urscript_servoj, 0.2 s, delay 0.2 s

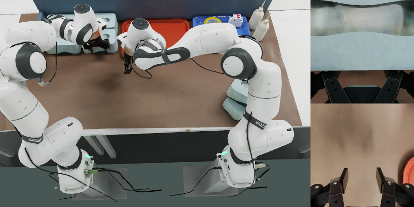R joints 7 38 47 -98 -24 137 -28, 450 150 70, 0 29 -96, 100 1 0, 52. L joints 33 23 -49 -118 26 137 -28, 597 314 31, 7 -1 -100, 0 -100 1, 78. Camera -292 11 1175, 43 -1 -90, -2 -100 0
servoj([0.1271, 0.6618, 0.8232, -1.7090, -0.4136, 2.3894, -0.4927]) # right
rq_move(104) # right
servoj([0.5702, 0.4096, -0.8591, -2.0558, 0.4524, 2.3934, -0.4823]) # left
rq_move(29) # left

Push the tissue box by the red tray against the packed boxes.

servoj([-0.0449, 0.5218, 0.9229, -1.9082, -0.3417, 2.4378, -0.5031]) # right
rq_move(103) # right
servoj([0.7013, 0.2773, -1.0153, -2.0479, 0.3074, 2.2739, -0.2268]) # left
rq_move(48) # left
